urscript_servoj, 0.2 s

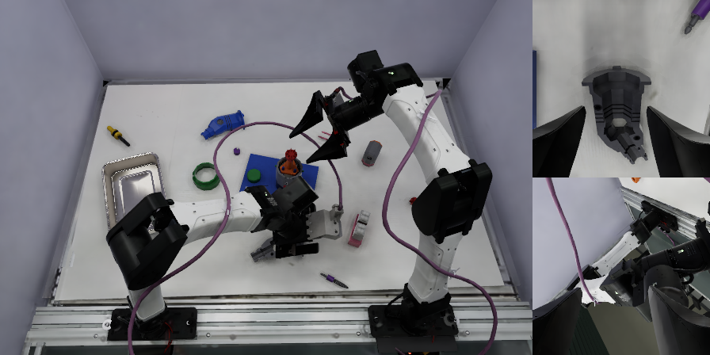R joints 17 112 116 -79 -59 45, 311 -43 293, -15 85 -50, -41 -51 -75, 70. L joints -58 102 66 -29 12 30, 185 -30 52, 2 -47 -88, -100 0 -2, 65. Camera -155 47 969, 50 -1 -87, -1 -100 1
servoj([0.2971, 1.9606, 2.0192, -1.3841, -1.0243, 0.7794]) # right
rq_move(47) # right
servoj([-1.0203, 1.7769, 1.1489, -0.5067, 0.2146, 0.5191]) # left
rq_move(63) # left

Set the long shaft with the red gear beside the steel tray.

rq_move(45) # right
servoj([-1.0244, 1.7103, 1.2274, -0.6353, 0.2127, 0.5153]) # left
rq_move(62) # left
